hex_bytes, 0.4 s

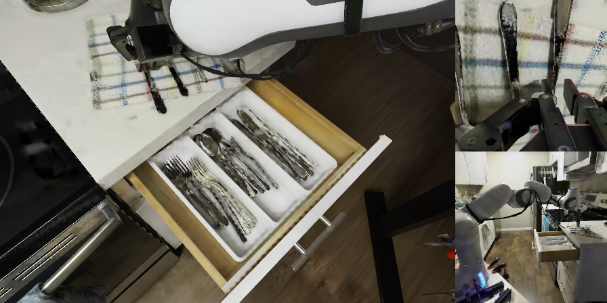R -147 398 382, -37 93 8, -85 -30 -44, 19. Camera 429, 0 89 45, 100 0 0

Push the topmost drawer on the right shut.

A4474269C87683D768FEF
